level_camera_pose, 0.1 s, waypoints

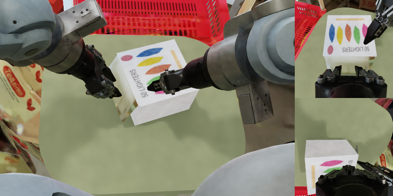R 89 600 342, -46 85 24, -83 -31 -47, 2. L 23 638 362, 47 86 18, 36 0 -93, 35. Camera 1207, 12 88 47, 99 -14 0
R522650335454585524417469453002 L506660340547586518536500407035

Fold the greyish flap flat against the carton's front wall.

R522650335454585525418469452002 L510664342547586518536500407035
